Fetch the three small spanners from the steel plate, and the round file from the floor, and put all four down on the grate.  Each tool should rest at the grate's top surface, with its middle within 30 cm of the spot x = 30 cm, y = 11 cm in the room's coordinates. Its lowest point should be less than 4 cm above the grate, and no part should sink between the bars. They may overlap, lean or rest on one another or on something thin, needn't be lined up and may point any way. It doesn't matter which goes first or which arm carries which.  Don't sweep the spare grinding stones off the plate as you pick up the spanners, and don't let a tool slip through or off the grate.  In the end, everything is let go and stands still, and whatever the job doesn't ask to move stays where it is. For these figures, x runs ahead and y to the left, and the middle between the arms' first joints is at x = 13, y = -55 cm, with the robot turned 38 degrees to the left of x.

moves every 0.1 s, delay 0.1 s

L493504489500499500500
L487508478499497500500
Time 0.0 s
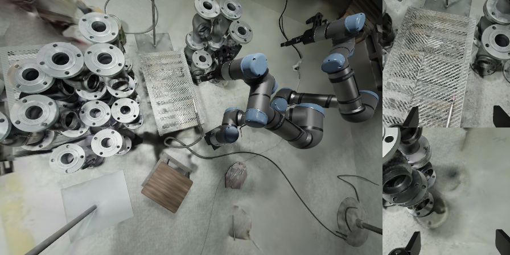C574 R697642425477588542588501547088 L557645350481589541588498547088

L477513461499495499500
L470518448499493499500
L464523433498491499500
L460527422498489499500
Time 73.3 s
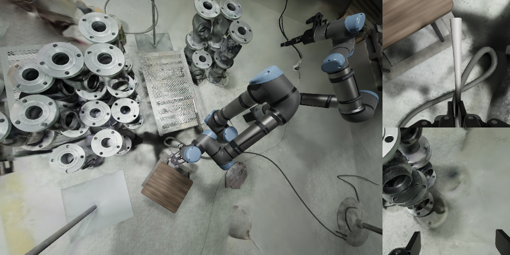C574 R697642425477588542588501547088 L533718246500600499456501590009

L479498615500513500491
L484498616500512500491
L488499616500512500491
L492506615500510500491
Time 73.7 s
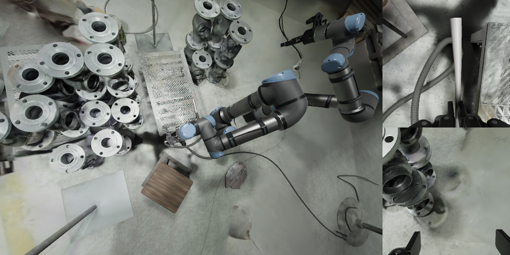C574 R697642425477588542588501547088 L528718274500600500466500594009

L495512613500510500491
L498526601500507500491
L500537589500505500491
L501547567
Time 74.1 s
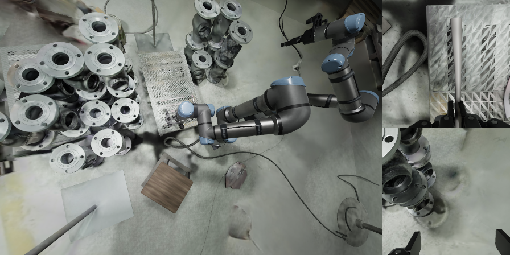C574 R697642425477588542588501547088 L527720301500600500474500597009

L501552549
L502550531
L502545518
L501535509
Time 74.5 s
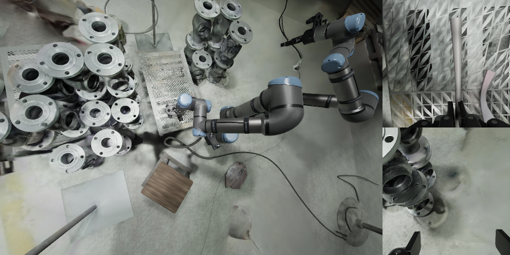C574 R697642425477588542588501547088 L527732314500600500476500597009

L501527504
L501519502
L500514501
L500509501500499500514
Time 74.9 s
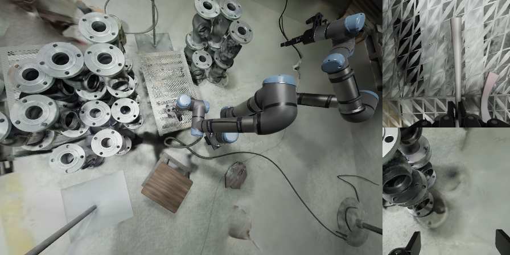C574 R697642425477588542588501547088 L527739316500600500476500597009

L500506500500499500513
L500503500500500500513
L500502500500500500513
hold
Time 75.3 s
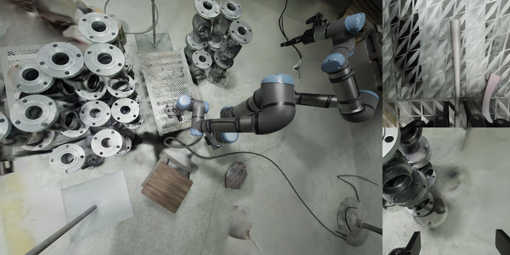C574 R697642425477588542588501547088 L527740316500600500476500597020

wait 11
L500492500
L501484500
L501472500500500500512
L500461500500500500512
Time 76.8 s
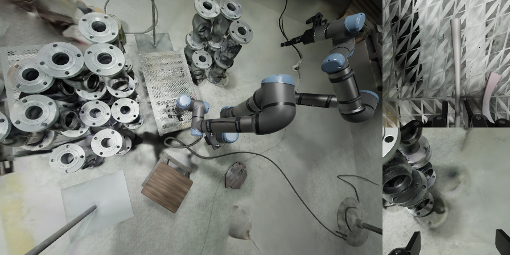C574 R697642425477588542588501547088 L527739316500600500476500597022

L502449501500500500539
L503439501500500500538
L506431502500500500540
L508426503500500500540
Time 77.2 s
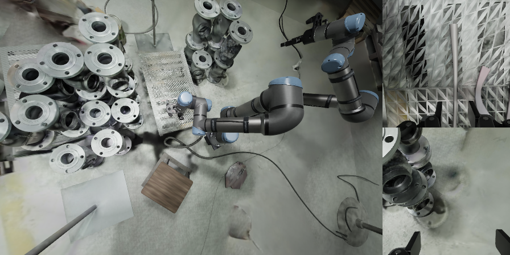C574 R697642425477588542588501547088 L528728316500600500476500597042

L509428503500500500538
L510432503500500500527
L510441503500500500515
L510449503500500500513
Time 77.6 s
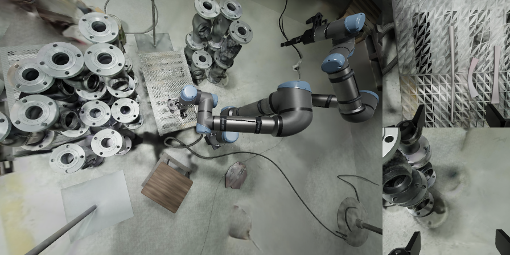C574 R697642425477588542588501547088 L530712317501600500476500597081

L507464502
L505476501
L502486501
L501492500
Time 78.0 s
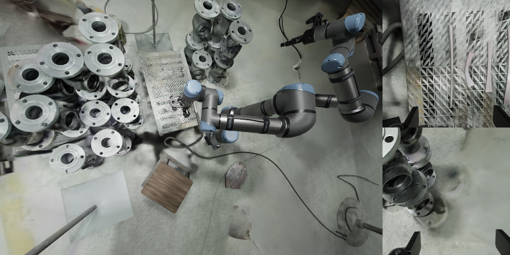C574 R697642425477588542588501547088 L532702317501600500476500597087

L500496500
L500497500
hold
hold
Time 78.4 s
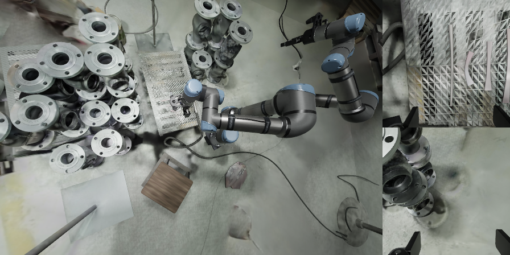C574 R697642425477588542588501547088 L532701317501600500476500597087

hold
hold
hold
hold
